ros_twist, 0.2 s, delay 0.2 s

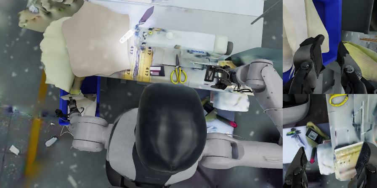R 319 -267 566, 3 37 -93, 100 -9 0, 84. L 120 594 76, 63 50 -59, 65 7 76, 18. Camera 121 60 1516, 7 2 -100, 14 -99 -1

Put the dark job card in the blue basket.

right_twist: {linear: {x: 0.000, y: 0.000, z: 0.000}, angular: {x: 0.00, y: 0.00, z: 0.00}}
right_gripper: {position: 0.084}
left_twist: {linear: {x: 0.007, y: 0.002, z: 0.006}, angular: {x: 0.00, y: 0.00, z: 0.00}}
left_gripper: {position: 0.019}
